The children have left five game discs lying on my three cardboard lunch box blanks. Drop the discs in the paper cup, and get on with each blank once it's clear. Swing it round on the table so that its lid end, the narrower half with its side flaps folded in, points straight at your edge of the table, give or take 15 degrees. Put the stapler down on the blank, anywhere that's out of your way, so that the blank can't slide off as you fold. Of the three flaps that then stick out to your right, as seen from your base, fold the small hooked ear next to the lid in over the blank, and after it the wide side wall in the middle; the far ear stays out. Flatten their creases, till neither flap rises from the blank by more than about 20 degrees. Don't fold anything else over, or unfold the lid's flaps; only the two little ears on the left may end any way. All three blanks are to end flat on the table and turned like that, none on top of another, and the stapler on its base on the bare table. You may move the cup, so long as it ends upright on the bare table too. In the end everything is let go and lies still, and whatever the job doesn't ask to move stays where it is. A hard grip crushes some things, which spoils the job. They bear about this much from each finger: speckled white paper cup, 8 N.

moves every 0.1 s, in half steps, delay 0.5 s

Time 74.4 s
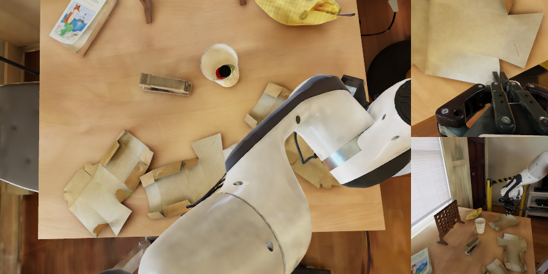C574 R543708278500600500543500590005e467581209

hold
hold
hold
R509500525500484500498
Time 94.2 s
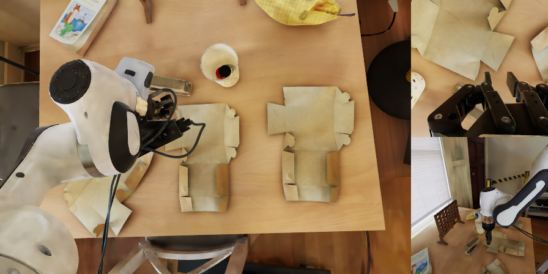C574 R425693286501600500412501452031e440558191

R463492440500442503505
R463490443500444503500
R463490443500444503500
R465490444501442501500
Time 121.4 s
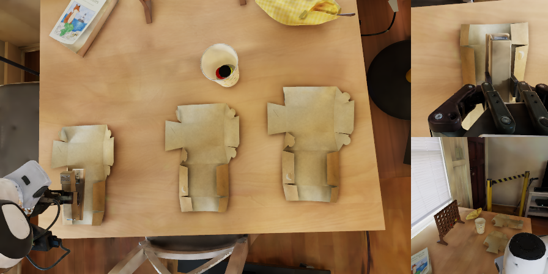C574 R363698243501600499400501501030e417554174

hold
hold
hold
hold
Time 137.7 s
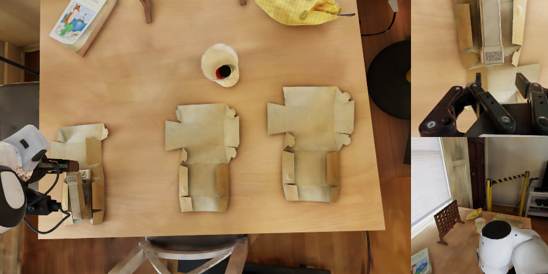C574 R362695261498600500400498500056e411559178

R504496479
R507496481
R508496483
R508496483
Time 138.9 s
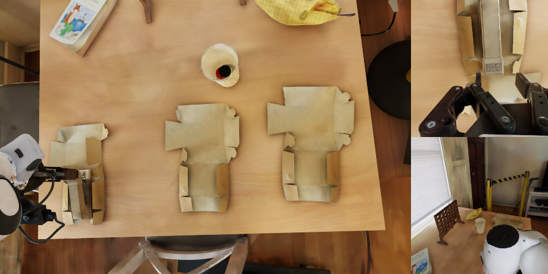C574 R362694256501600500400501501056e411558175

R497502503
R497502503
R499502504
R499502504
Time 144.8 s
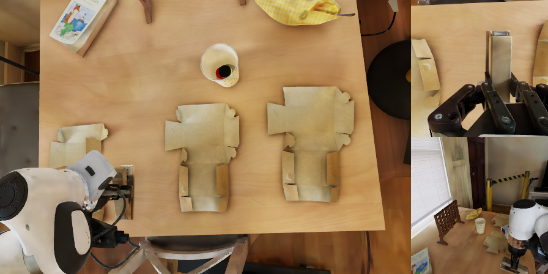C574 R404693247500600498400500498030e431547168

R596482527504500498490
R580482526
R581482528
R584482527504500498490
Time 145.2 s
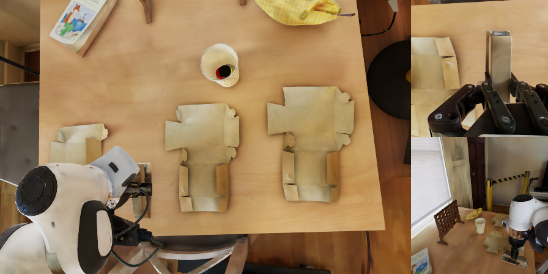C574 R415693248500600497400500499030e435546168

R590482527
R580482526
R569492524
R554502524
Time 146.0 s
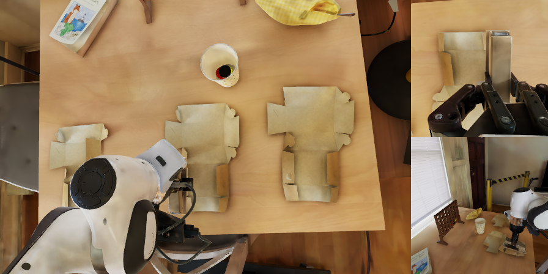C574 R438693251500600498400500500030e440546169

R530512526
R528510526
R526510528
R523508528
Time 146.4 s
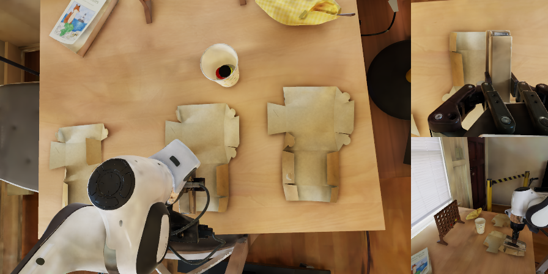C574 R443695251500600498400500500030e441546170

R518504528
R515500528
R511498529
R509496528
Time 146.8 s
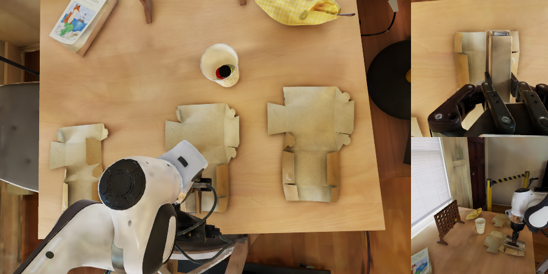C574 R445697251500600498400500501030e440547172

R509496528
R509496528
R509498525
R506498520
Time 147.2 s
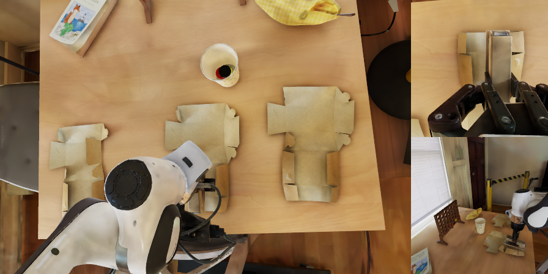C574 R447698251500600498400500501030e440547173

R505500513
R500502506
hold
hold
hold
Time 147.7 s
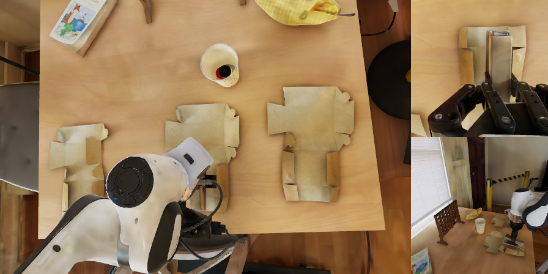C574 R448697254500600500400500501030e440548174

R500498497
R500498497
R500498497
R500498497
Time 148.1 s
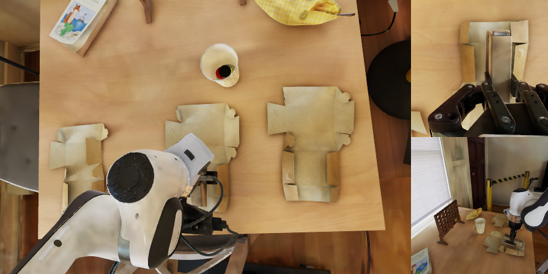C574 R448698255501600500400501501030e440548175

R500498497
R500498497
R500498497
R500498497
R500498497
R500498497
R500498497
R500498497
R500508497
R500520497
R501530499
R501540499
R503548503
R504550507
R503540508
R503530511
R500518514
R499512516
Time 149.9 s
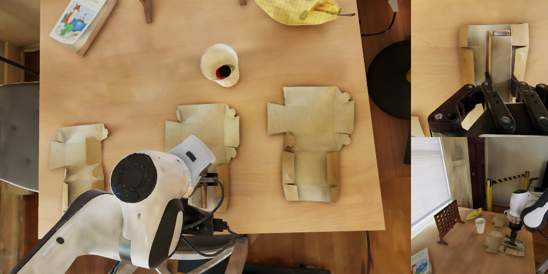C574 R448700254500600499400500501030e439549177

R500510514503500500522
R500510514503500500522
R502510510503500500522
R502510507501500499515
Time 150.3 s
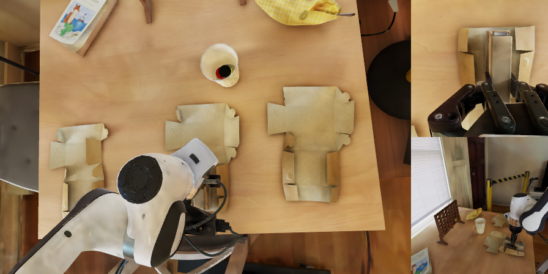C574 R448704253500600498400500501030e438551180

R501508501500500500506
R501506499
hold
hold
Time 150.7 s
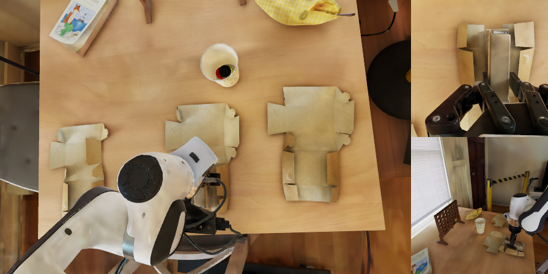C574 R448705254500600500400500501046e438551181

hold
hold
hold
hold
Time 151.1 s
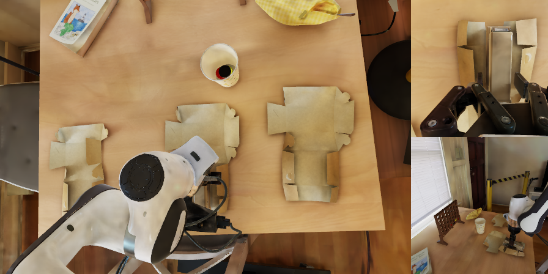C574 R448706255500600500400500501052e437552182

R499470499
R499442499
R519420507499500507489
R537408508498500517489
R558428514496500527473
R577456518497500533482
R577482518497500533483
R573508522497498533479
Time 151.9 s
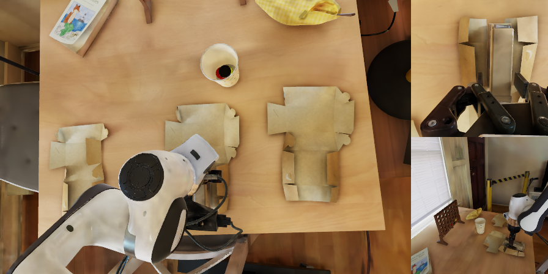C574 R449702257500600501400500500050e439551180

R563528529495498534486
R556540534494496533489
R550556534495496528491
R542562531494496524492
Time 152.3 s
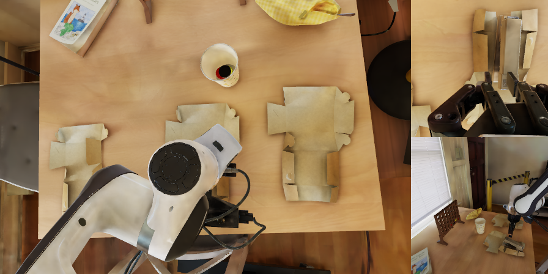C574 R460693260486599502401486502023e446549177

R530560529495498520493
R520552525495498517500
R508544518496498513500
R500536511495498509500
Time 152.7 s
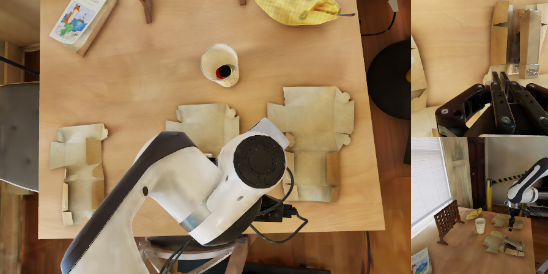C574 R470696263470595502405470501009e451553184

R494530506496498507499
R492524503496498504499
R492522500
R494520500
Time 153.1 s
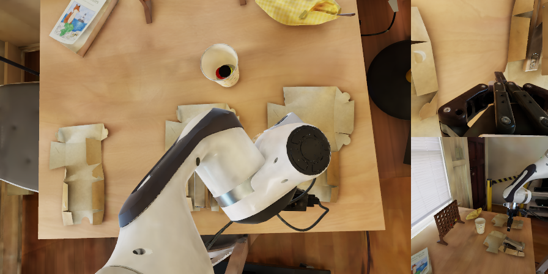C574 R475703266463593502407463501001e455559192

R496522499
R497518500
R499514499
R500508500
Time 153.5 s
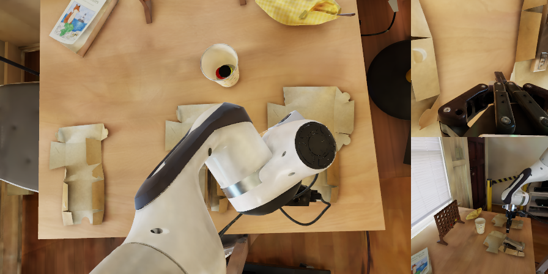C574 R475708267461592501408461501001e456563197

R500506500
hold
hold
hold
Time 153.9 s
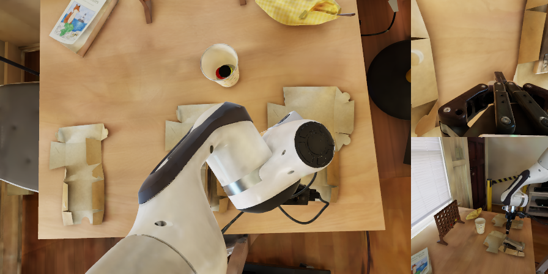C574 R474710267460592501408460500001e457564198

hold
hold
hold
R499498499
hold
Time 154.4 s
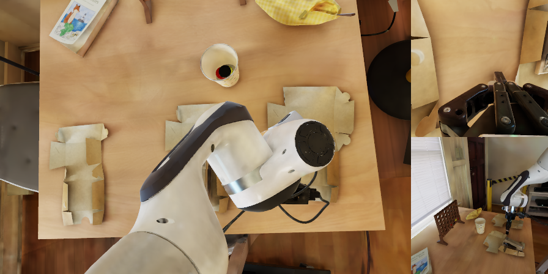C574 R475711268460592500408460500001e457565199

hold
hold
R490498499
R479498499
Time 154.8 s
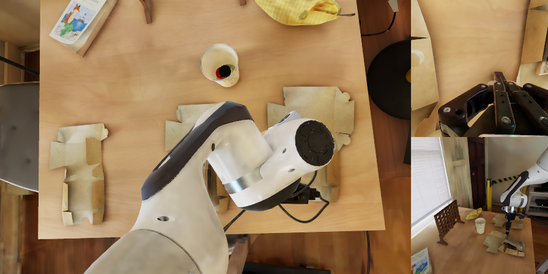C574 R474712267460592500408460500001e457565199

R472494501
R467490499
R466484498
R467480497
R465476497
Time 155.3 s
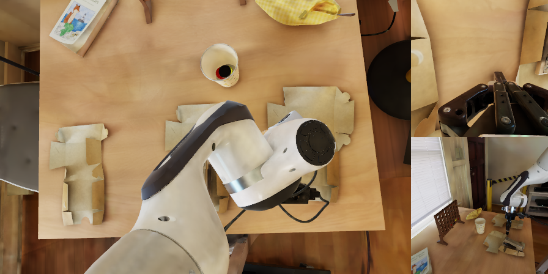C574 R474712268459591500409459500001e457565199

R463474492
R462478491
R461480488
R461488488
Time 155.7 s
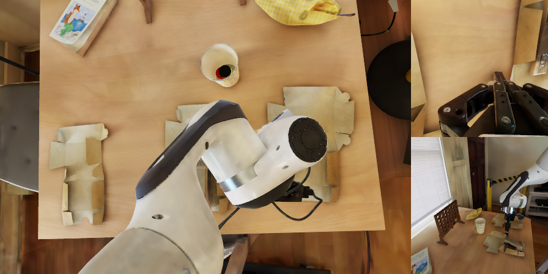C574 R470711268459591499409459500001e456565199

R461492488
R466502490
R469508490503504494499
R479514491503504494499
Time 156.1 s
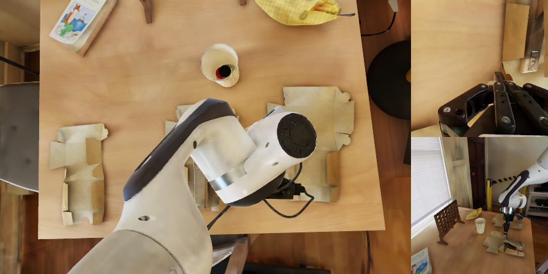C574 R465709269458591499409458500001e454564198

R486518492503504494499
R491524492503502494499
R496528493503502494499
R498526493503500494499
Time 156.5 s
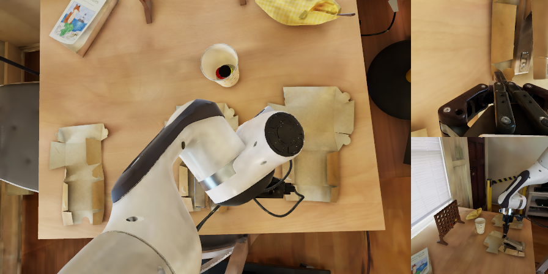C574 R460710269457590498410457500001e453564198

R500526492501500493499
R500524492501498493499
R500524492501498493499
R500524492501498493499
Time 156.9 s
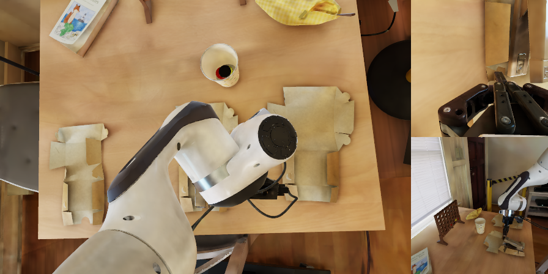C574 R458711269457590499410457501001e453564198

R500524492501498493499
R503500491501498496499
R508472491501498499499
R528458499502498504499
R548444504502498510499
R574448515500498514499
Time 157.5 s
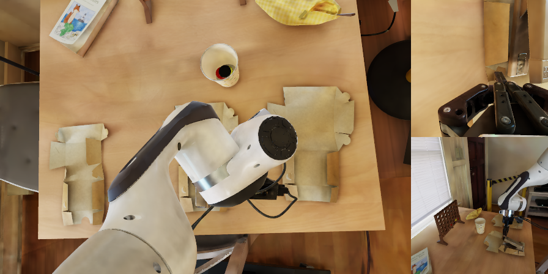C574 R458711269457590499410457502001e453564198

R591456523500498517499
R574470518500498514499
R563494527499496510499
R546510533499494507499
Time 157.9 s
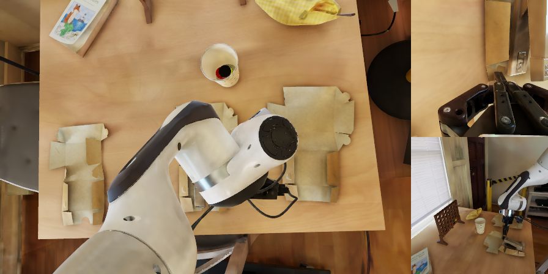C574 R460709270456590500410456502001e454564198

R532516533499494504499
R524522533499494501499
R515520531497494500499
R511518529
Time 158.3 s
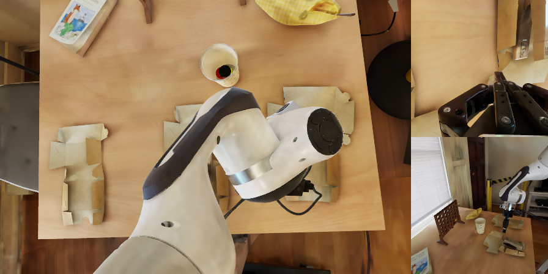C574 R470704273449586502414449503001e459565198

R509512525
R508506518
R503504511
R499504507
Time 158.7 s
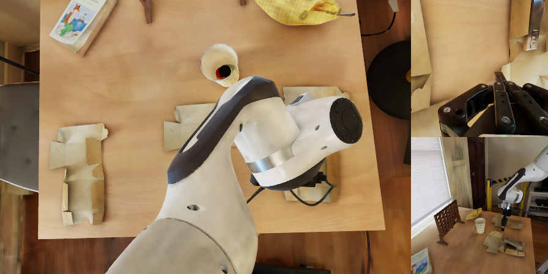C574 R475707278447585501415447502001e462570202

R496506507
R493508507
R496506507
R499502507
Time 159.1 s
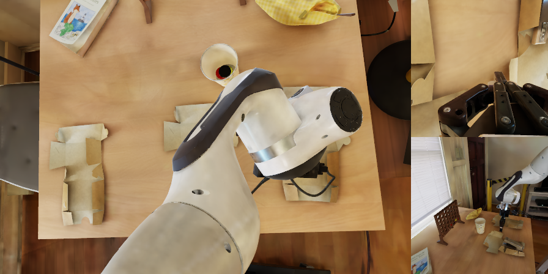C574 R475709281448585501415448501001e463573205

R503496506
R503494506
R504494504
R503494503
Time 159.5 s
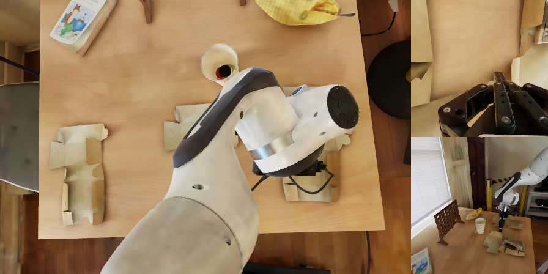C574 R474711281447585500415447500001e463575206

R501496501
hold
hold
hold
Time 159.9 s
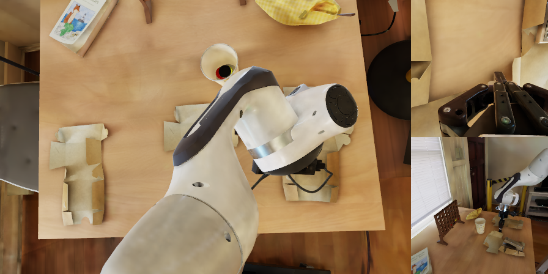C574 R474711282447585500415447500001e463575206

hold
R497500497
R491502497
R489502497
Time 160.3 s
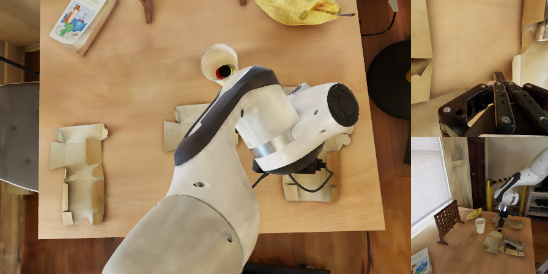C574 R474711282447585500415447501001e463575206

R486502498
R482504496
R477504495
R474494495
R473484494
